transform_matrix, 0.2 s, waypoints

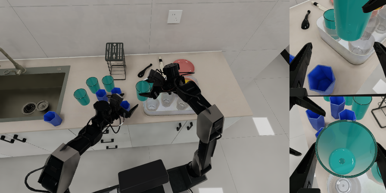R 413 -132 236, 47 76 -46, 85 -52 0, 72. L 384 -49 196, 55 -80 -24, -83 -56 -1, 95. Camera -3 -3 869, 49 -16 -85, -28 -96 2
right matrix: 0.238 0.852 0.466 0.413 0.392 -0.523 0.757 -0.132 0.889 0.003 -0.459 0.236; gripper: 0.072
left matrix: 0.127 -0.826 0.548 0.384 -0.198 -0.563 -0.802 -0.049 0.972 -0.006 -0.235 0.196; gripper: 0.095

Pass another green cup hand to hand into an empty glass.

right matrix: 0.273 0.803 0.530 0.417 0.371 -0.596 0.713 -0.140 0.888 0.002 -0.460 0.238; gripper: 0.031
left matrix: 0.139 -0.810 0.570 0.399 -0.198 -0.587 -0.785 -0.010 0.970 -0.003 -0.242 0.188; gripper: 0.096
